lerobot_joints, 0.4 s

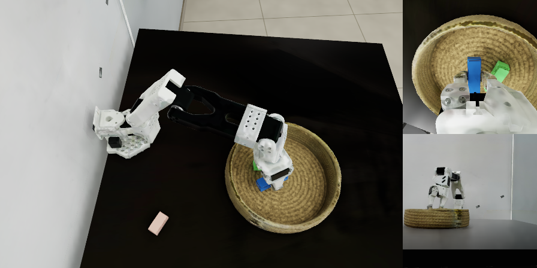R joints 26 35 -33 76 -42, 135 260 46, 9 19 -98, -94 -31 -15, 18. Camera 284 125 540, -46 2 -89, 5 100 -1
{"j1.pos": 26.0, "j2.pos": 34.9, "j3.pos": -33.4, "j4.pos": 76.2, "j5.pos": -42.1, "grip.pos": 16}

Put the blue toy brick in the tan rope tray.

{"j1.pos": 27.2, "j2.pos": 38.1, "j3.pos": -33.9, "j4.pos": 73.9, "j5.pos": -40.4, "grip.pos": 4}
